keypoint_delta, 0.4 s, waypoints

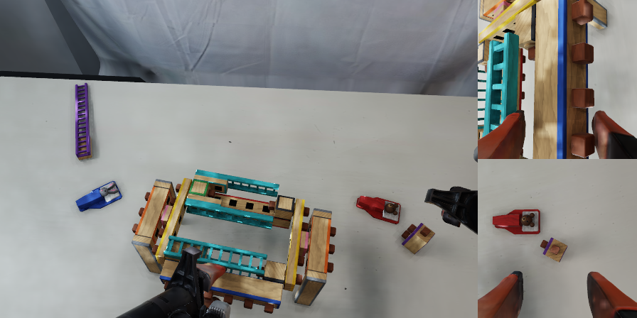R 357 537 253, 14 90 42, 93 2 -36, 44. L -37 596 157, 55 65 53, -15 70 -70, 49. Camera 758, 0 83 55, 100 0 0

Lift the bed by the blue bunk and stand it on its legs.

R500500500496500501504501498 L468461475495502508494492512
